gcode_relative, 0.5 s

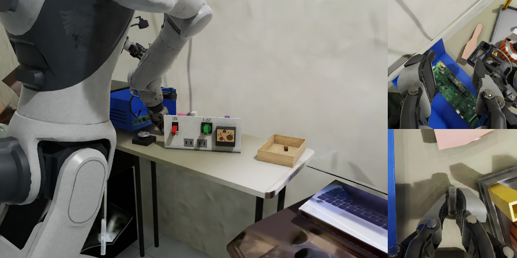R 409 99 13, 45 7 -89, 16 -99 0, 9. L 454 207 273, 62 -54 -57, -66 -75 0, 43. Camera -517 -756 445, 75 58 -32, 61 -79 0

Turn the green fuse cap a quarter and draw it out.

T1 G91 G1 X-0.9 Y2.2 Z0.6 A0.1 B-0.3 C-0.2 S21.6
T2 G91 G1 X0.0 Y0.0 Z0.0 A0.0 B0.0 C0.0 S44.3
